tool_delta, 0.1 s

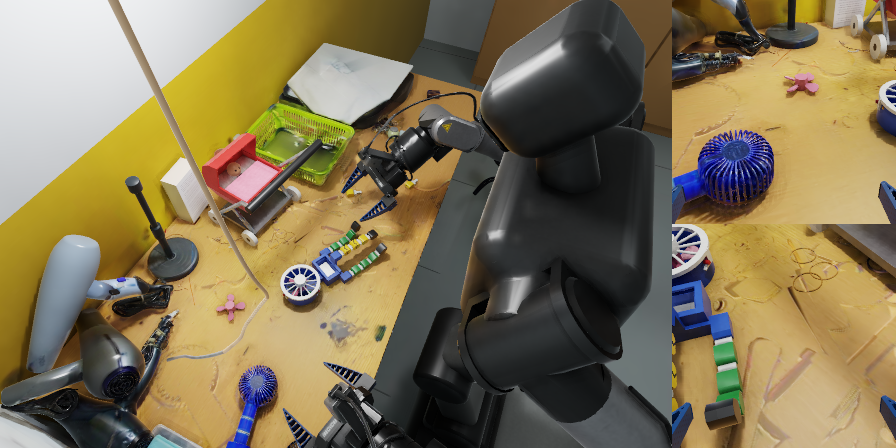R 48 787 644, -71 61 -36, -42 5 91, 101. L -47 752 185, -73 27 63, 66 0 76, 101. Camera 866, 0 81 59, 100 0 0

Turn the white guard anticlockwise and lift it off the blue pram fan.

R517447535511503489500
